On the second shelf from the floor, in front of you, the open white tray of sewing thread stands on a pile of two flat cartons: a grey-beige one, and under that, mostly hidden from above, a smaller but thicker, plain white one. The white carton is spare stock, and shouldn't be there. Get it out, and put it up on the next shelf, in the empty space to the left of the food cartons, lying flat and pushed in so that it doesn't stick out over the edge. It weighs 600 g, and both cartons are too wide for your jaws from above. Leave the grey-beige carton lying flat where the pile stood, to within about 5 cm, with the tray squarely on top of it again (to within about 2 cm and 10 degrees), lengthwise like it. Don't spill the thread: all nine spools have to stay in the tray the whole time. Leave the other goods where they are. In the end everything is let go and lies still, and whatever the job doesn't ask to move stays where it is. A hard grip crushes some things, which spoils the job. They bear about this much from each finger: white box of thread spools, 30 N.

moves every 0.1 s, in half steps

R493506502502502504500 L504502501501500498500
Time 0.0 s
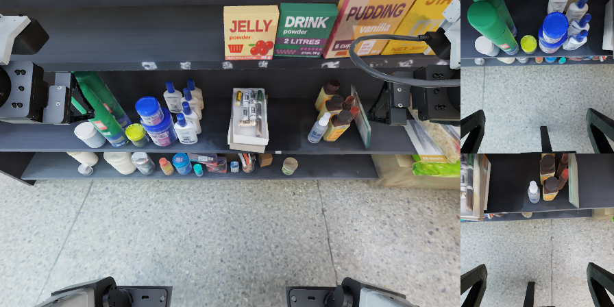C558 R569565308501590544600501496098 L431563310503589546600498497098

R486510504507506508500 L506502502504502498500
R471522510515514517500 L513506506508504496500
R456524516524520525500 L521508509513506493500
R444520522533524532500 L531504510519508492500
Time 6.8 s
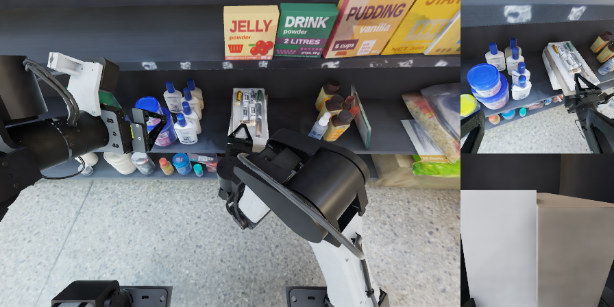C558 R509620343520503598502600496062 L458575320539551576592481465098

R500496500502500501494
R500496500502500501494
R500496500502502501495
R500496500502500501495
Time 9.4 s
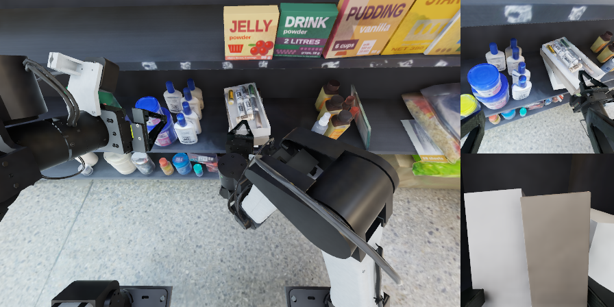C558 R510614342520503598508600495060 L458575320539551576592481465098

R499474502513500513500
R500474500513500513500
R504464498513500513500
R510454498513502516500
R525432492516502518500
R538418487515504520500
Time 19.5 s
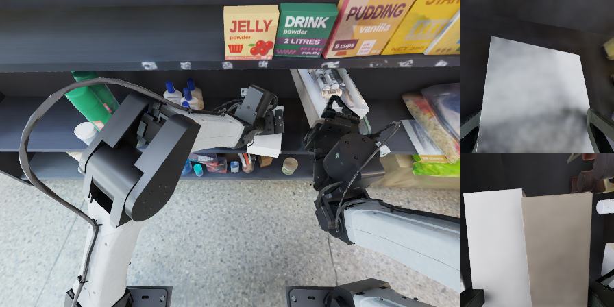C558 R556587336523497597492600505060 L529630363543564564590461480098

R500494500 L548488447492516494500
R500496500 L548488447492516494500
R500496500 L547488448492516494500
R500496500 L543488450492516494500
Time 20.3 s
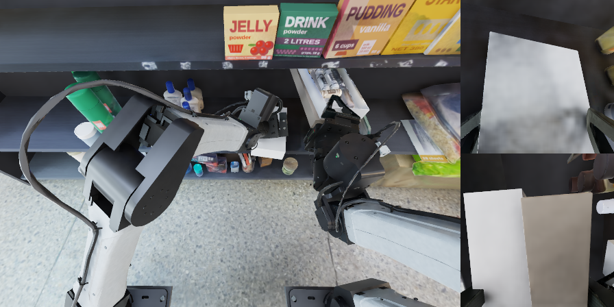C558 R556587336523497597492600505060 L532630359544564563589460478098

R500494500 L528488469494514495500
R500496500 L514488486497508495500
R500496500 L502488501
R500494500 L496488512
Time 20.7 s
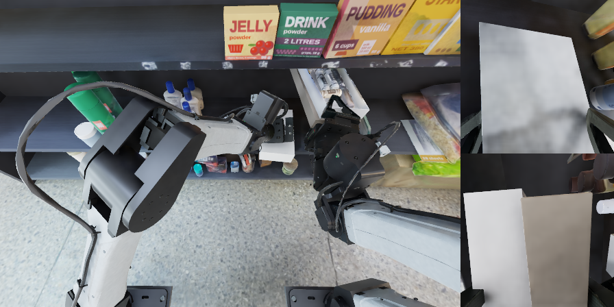C558 R556587336523497597492600505060 L536631354549566557587458474098

R500496500 L494488513
R500494500 L494488513
R500494500 L494490513
R500496500 L494490513
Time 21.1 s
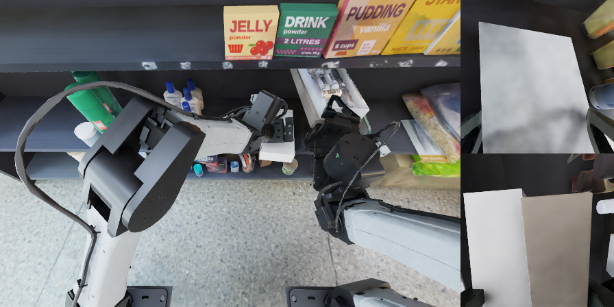C558 R556587336523497597492600505060 L536630354550566557587457474098

R500496500 L494490513
R500496500 L496490512
R500496500 L496490512
R500496500 L497490510
R500494500 L497490510
R500496500 L498490509
R500496500 L498490509
R500496500 L498490509
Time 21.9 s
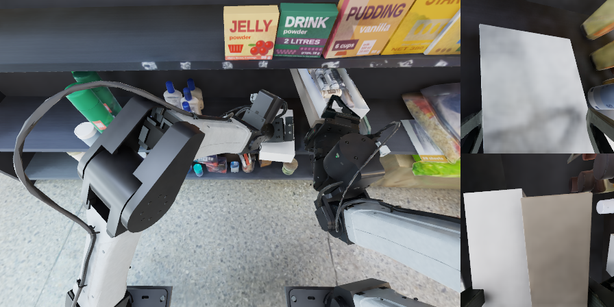C558 R556587336523497597492600505060 L536630354550565557586457474098

R500496500 L499494507
R500496500 L498498506
R500496500 L498498506
R500496500 L499500504
R500496500 L493494499503496497500
R500496500 L485488493502492491500
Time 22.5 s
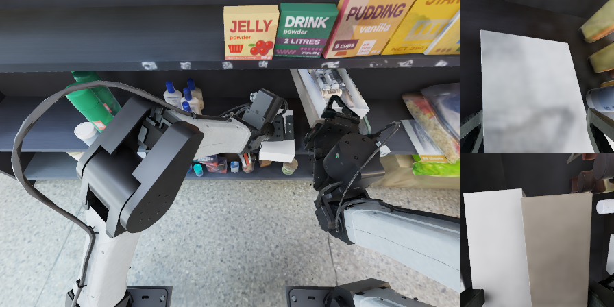C558 R556587336523497597492600505060 L536628354550564558586456474098

R500494500 L472480477502486481500
R500496500 L459478464503478474500
R500496500 L457488455502472468500
R500496500 L462496454503468464500
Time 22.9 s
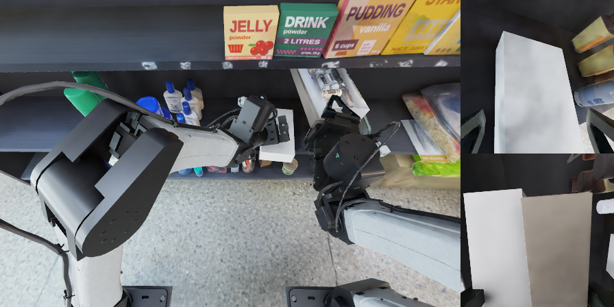C558 R556587336523497597492600505060 L530623349552555565582445481098

R500496500 L471502453504466460500
R500494500 L479502447506466458500
R500496500 L482498446507466457500
R500496500 L481492451508464455500
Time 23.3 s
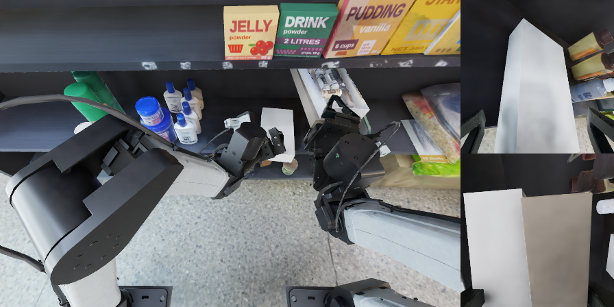C558 R556587336523497597492600505060 L526624339552543574572431490098

R500494500 L483492458509462454500
R500496500 L486496460509460454500
R500496500 L495508462508460455500
R500496500 L499528463505460455500
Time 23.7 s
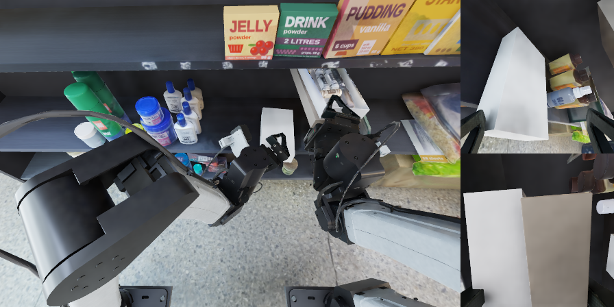C558 R556587336523497597492600505060 L528618333548524584553415494098

R500496500 L498556465501460460495
R500496500 L497572462499462463495
R500496500 L507576457496466463494
R500496500 L512574456495470465500
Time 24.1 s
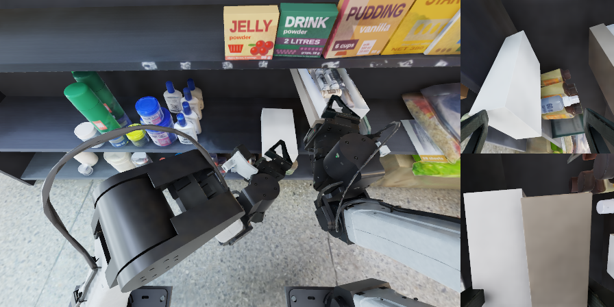C558 R556587336523497597492600505060 L530622327537512592534406499092

R500496500 L505558475496476476500
R500496500 L495550493499472476493
R500496500 L493554499499470479495
R500496500 L495564496497472485500
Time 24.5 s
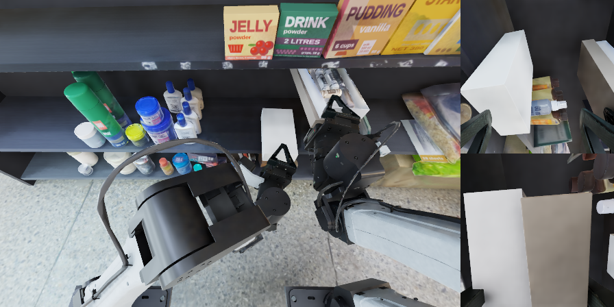C558 R556587336523497597492600505060 L533622326527503596515401499086

R500496500 L498570490495478491493
R500494500 L498568490495478491495
R500496500 L497568495495478491495
R500496500 L495572493494482498500
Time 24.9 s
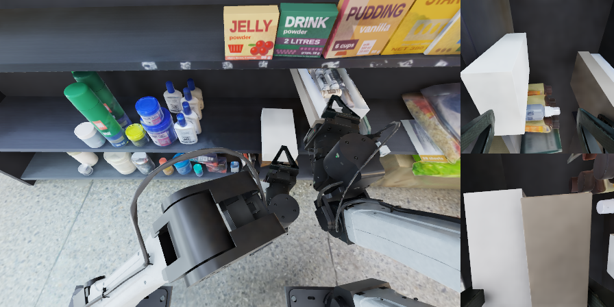C558 R556587336523497597492600505060 L535623326518498598501400497079

R500496500 L493574492493486502500
R500496500 L493572492492486504500
R500494500 L495572493491490508500
R500496500 L495570491491494514500
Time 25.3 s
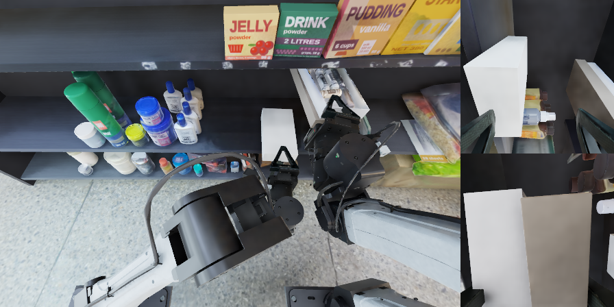C558 R556587336523497597492600505060 L535623326512495599493400496079

R500496500 L493572489491496518500
R500494500 L493574489491498521500
R500496500 L495574491491500521500
R500496500 L496574492491500521500
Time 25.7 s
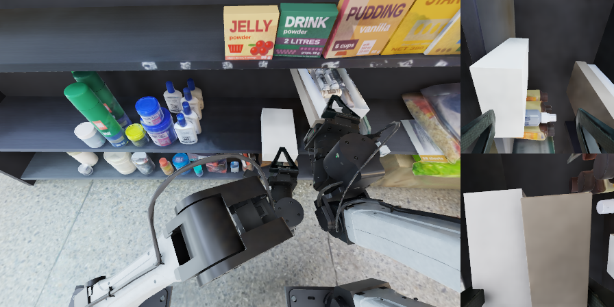C558 R556587336523497597492600505060 L535625325511496599494400497079

R500496500 L496566492491500521500
R500496500 L497544495493500515500
R500494500 L500524497494500511500
R500496500 L500514500497500507500
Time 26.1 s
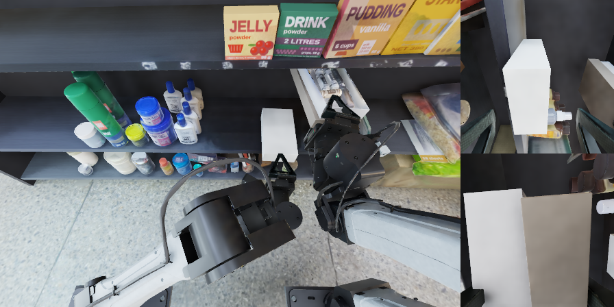C558 R556587336523497597492600505060 L534631324511499599499400500079

R500496500 L499510502
R500494500 L499506502
R500494500
R500494500
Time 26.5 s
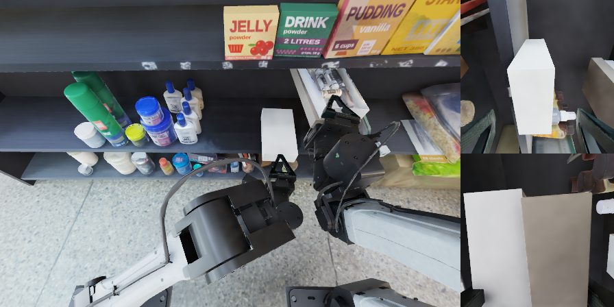C558 R556587336523497597492600505060 L534632324511501599501400500079

R500494500
R500494500
R500494500
R500494500
R500494500 L502500507
R500496500 L503500515
R500494500 L509500533500498500495
R500494500 L511502550500498500495
